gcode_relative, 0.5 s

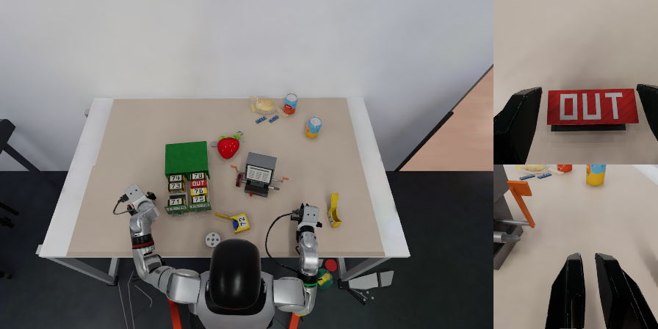R 321 -228 106, 96 -4 -28, -4 -100 0, 12. L 323 393 69, 53 52 -67, 68 -73 -2, 72. Camera -108 -15 1107, 51 1 -86, 5 -100 2

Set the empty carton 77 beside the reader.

T1 G91 G1 X-32.2 Y-40.1 Z-8.9 A0.4 B-0.6 C4.0 S25.8
T2 G91 G1 X0.2 Y0.8 Z12.9 A0.0 B0.0 C0.0 S72.9
